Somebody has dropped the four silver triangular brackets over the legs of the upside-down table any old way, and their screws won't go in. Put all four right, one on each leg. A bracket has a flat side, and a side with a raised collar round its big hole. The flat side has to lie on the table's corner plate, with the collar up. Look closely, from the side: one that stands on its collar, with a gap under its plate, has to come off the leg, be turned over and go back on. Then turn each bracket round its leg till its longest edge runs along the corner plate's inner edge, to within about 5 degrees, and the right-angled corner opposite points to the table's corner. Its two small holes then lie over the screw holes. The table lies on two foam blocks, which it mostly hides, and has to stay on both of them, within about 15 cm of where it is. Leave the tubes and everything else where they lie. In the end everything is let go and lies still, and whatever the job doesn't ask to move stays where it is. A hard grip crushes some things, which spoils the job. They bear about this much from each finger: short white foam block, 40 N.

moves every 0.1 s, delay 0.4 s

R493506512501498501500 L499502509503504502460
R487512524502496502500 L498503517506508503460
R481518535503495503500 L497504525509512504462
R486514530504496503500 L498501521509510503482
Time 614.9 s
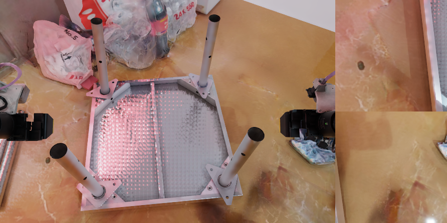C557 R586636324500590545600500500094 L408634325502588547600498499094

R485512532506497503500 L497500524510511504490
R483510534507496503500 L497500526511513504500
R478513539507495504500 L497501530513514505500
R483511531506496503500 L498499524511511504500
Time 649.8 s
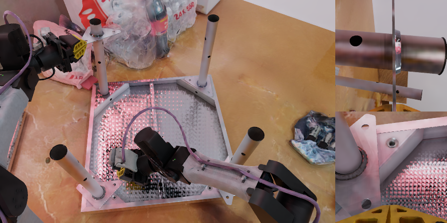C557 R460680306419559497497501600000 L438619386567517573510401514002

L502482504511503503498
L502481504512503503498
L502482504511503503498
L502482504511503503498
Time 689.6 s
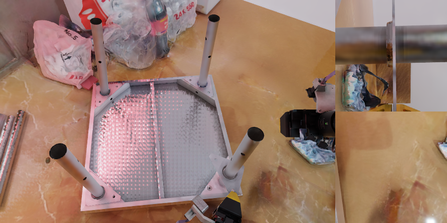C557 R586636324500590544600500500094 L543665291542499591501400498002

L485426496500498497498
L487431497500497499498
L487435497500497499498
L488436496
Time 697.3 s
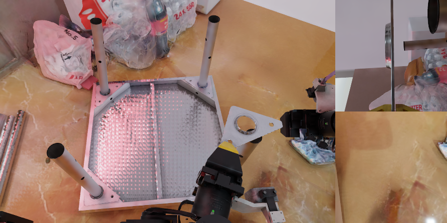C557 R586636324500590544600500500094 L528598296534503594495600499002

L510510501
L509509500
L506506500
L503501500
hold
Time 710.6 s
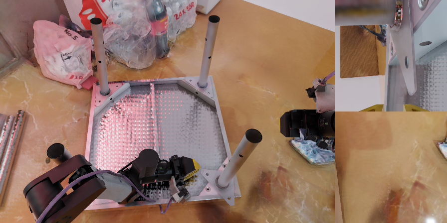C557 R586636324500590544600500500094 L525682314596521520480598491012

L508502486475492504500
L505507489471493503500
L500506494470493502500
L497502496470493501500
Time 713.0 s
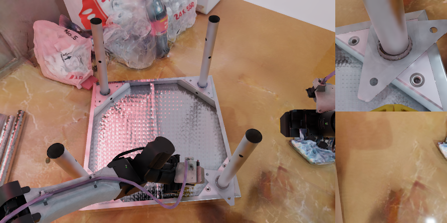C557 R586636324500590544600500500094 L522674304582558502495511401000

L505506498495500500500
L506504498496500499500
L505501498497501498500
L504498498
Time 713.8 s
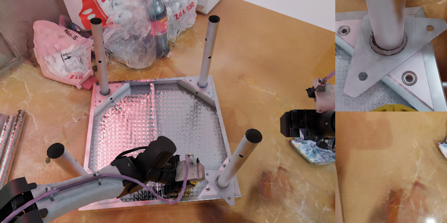C557 R586636324500590544600500500094 L522677304581558499499500400000

L502500496
L502500496
L501500496
L501500496
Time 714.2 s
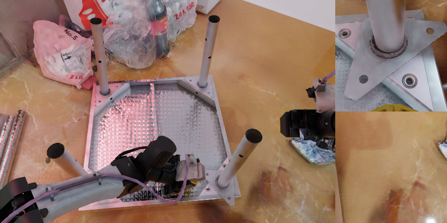C557 R586636324500590544600500500094 L522677304582558499498500400000

L501500497
L501500497
L501500497
L501500497
L501500497
L501500498
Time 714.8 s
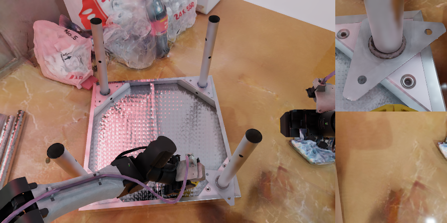C557 R586636324500590544600500500094 L523677303582557498498499400000

hold
hold
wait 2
L507510507500501500500
L514521513500503500500
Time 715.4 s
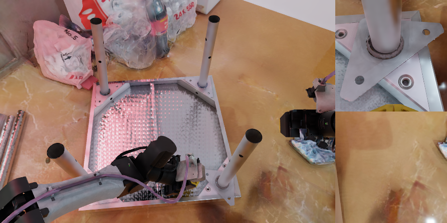C557 R586636324500590544600500500094 L523677303582557497498498400000

L513524512
L508519509502502499500
L503509506504501497500
L502508506505501497500
L500514504504501498500
L498519503
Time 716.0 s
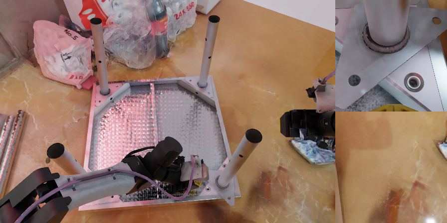C557 R586636324500590544600500500094 L526685304580560493496494400000

L499514504
L502505506
L504500510
L507498514
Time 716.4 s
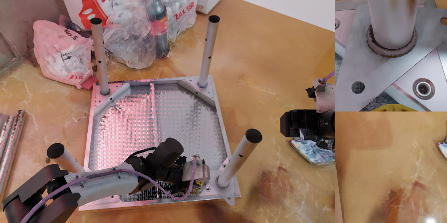C557 R586636324500590544600500500094 L527688305582558494495496400000

L508497518
L506498520
L505500519
L506501518
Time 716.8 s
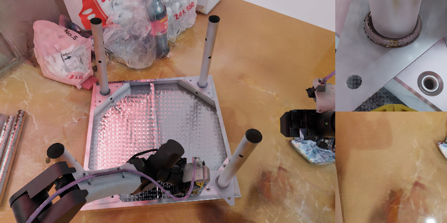C557 R586636324500590544600500500094 L528691306581558493495496400000

L508502517
L508502515
L509502514
L510502513
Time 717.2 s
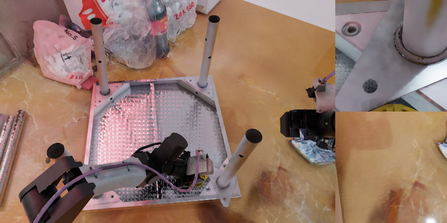C557 R586636324500590544600500500094 L532690311582557495496497400000

L511502513
L512502512
L513502509
L514502507
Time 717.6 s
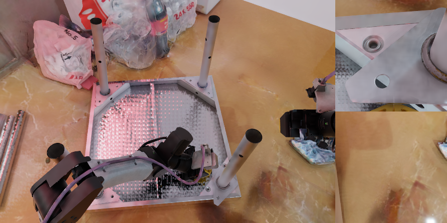C557 R586636324500590544600500500094 L536690316582557495495497400000

L515503504
L516504504
L514510498
L513516493
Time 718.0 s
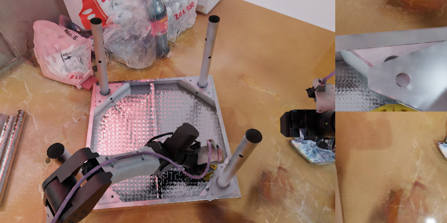C557 R586636324500590544600500500094 L540690319582556495495497400000

L509516491
L508512490
L508508488
L508506487499503501500
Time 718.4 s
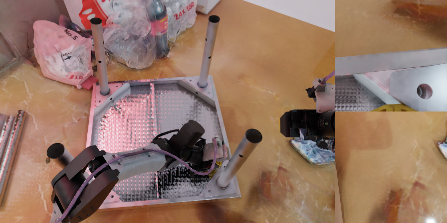C557 R586636324500590544600500500094 L544690322583556496496498400000

L504501490499503501500
L500495493499503501500
L496490496499503501500
L493485499499503501500
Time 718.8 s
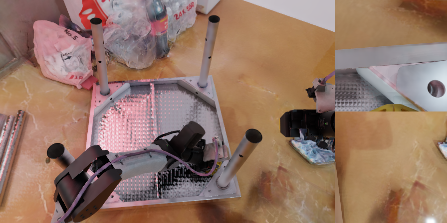C557 R586636324500590544600500500094 L545692323582557497498498400000

L491473500
L491460500501503499500
L488448502502502498540
L486440503504502497540
L477442497504501498540
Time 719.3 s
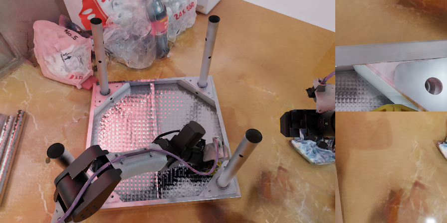C557 R586636324500590544600500500094 L544692322581559495497496400000

L468448489503501499540
L461455483502502500540
L457463480501502501529
L456468479500502502513
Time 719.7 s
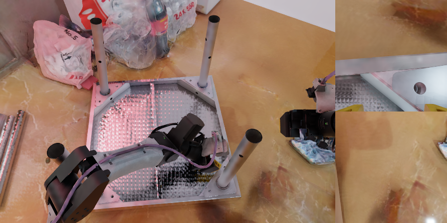C557 R586636324500590544600500500094 L542684322581558494496495400038

L456471479500501502505
L468480483
L480490488
L489499493
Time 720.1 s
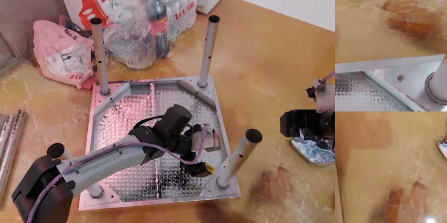C557 R586636324500590544600500500094 L532667320583556495496498400091

L492505495499501503500
L492503496
L493502497
L494501497
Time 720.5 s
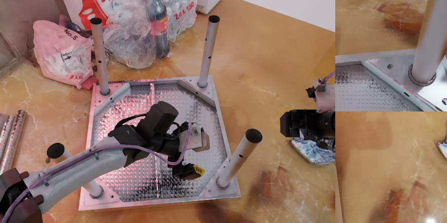C557 R586636324500590544600500500094 L525659316583556495496498400093

L494501498
L494500498
L494500498
L494500498
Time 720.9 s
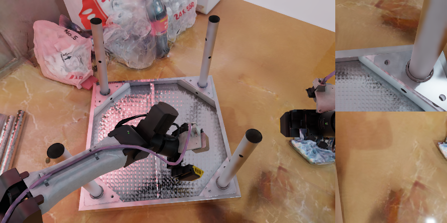C557 R586636324500590544600500500094 L524660316582557495496497400093

L494500498
L494500498
L495500498
L496499498
L497497498
L498496499
L498496499
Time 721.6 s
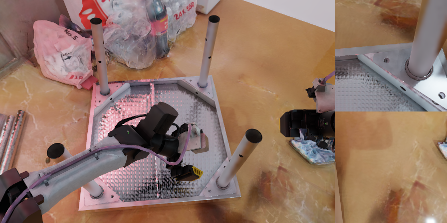C557 R586636324500590544600500500094 L524661316582558494495497400093

L498496499
L498496499
L498496499
L498496499
L498496499
L499496499
L499497499
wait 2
